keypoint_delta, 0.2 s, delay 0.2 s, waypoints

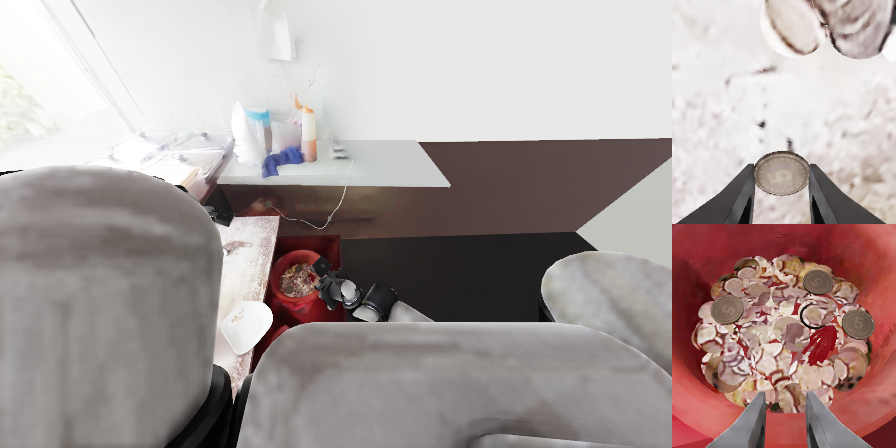R -52 586 302, -64 62 45, 57 -1 82, 20. L -420 495 422, -4 100 -2, -1 -2 -100, 27. Base. Camera 513, 0 71 70, 100 0 0

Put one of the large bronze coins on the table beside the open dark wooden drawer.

R502505499507506500501506493 L500506502499499488499499513 B499500501
